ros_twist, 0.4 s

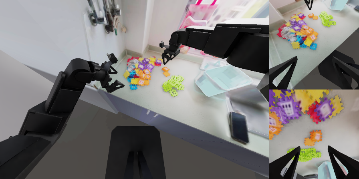R 706 -234 93, -5 -3 -100, 66 -75 -1, 77. L 469 107 164, 33 -63 -70, -89 -46 0, 99. Base. Camera 218 23 482, 51 0 -86, 1 -100 1

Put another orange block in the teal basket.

right_twist: {linear: {x: 0.014, y: -0.009, z: -0.001}, angular: {x: 0.03, y: -0.06, z: 0.03}}
right_gripper: {position: 0.078}
left_twist: {linear: {x: 0.000, y: 0.000, z: 0.000}, angular: {x: 0.00, y: 0.00, z: 0.00}}
left_gripper: {position: 0.099}
cmd_vel: {linear: {x: 0.000, y: 0.000}, angular: {z: 0.000}}
